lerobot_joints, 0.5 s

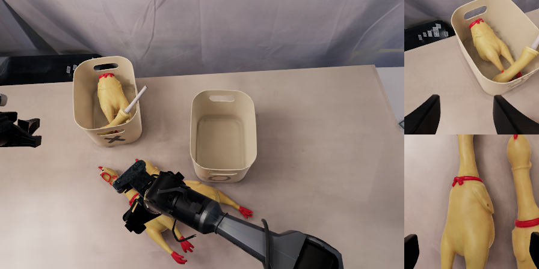R joints 56 116 -99 1 60 13, 262 106 154, 18 24 -95, 70 -71 -5, 99. L joints 20 96 -86 -32 55 54, 426 371 300, 68 -17 -71, -33 -94 -9, 48. Camera 71 -3 905, 44 -3 -90, -6 -100 0
{"right_j1.pos": 56.4, "right_j2.pos": 116.5, "right_j3.pos": -99.4, "right_j4.pos": 0.9, "right_j5.pos": 59.8, "right_j6.pos": 12.6, "right_grip.pos": 99, "left_j1.pos": 20.2, "left_j2.pos": 95.8, "left_j3.pos": -86.0, "left_j4.pos": -32.0, "left_j5.pos": 54.5, "left_j6.pos": 54.5, "left_grip.pos": 48}

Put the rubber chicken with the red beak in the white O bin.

{"right_j1.pos": 57.1, "right_j2.pos": 119.2, "right_j3.pos": -100.6, "right_j4.pos": 1.3, "right_j5.pos": 62.6, "right_j6.pos": 10.1, "right_grip.pos": 100, "left_j1.pos": 20.6, "left_j2.pos": 95.6, "left_j3.pos": -86.1, "left_j4.pos": -32.0, "left_j5.pos": 54.4, "left_j6.pos": 54.5, "left_grip.pos": 49}
